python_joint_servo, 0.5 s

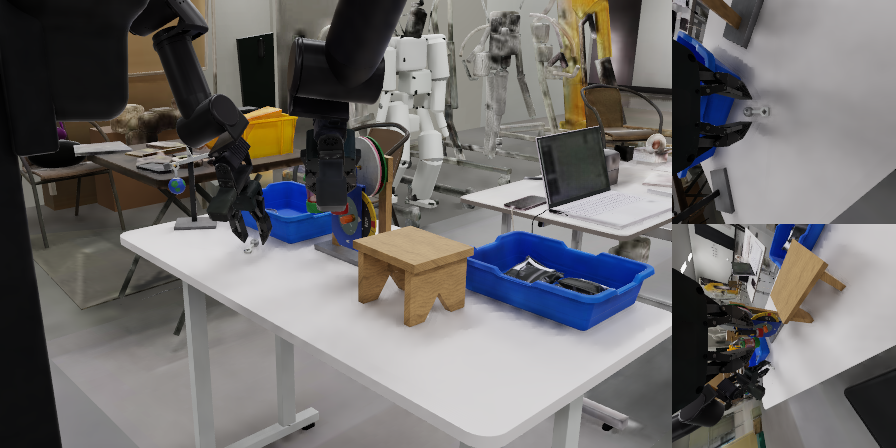R joints -96 -74 146 -125 118 4 14, 348 -165 242, 50 58 -64, -75 66 0, 40. L joints -75 19 -146 -79 -12 35 -32, 450 234 27, 38 24 -89, -52 85 0, 44. Camera -436 -1059 540, 64 71 -30, 75 -67 -1
right.servo_j([-1.671, -1.288, 2.550, -2.184, 2.063, 0.066, 0.248])
right.gripper.move(0.040)
left.servo_j([-1.304, 0.329, -2.544, -1.379, -0.213, 0.611, -0.550])
left.gripper.move(0.044)

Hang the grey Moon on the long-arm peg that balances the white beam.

left.servo_j([-1.269, 0.337, -2.513, -1.330, -0.227, 0.587, -0.552])
left.gripper.move(0.000)
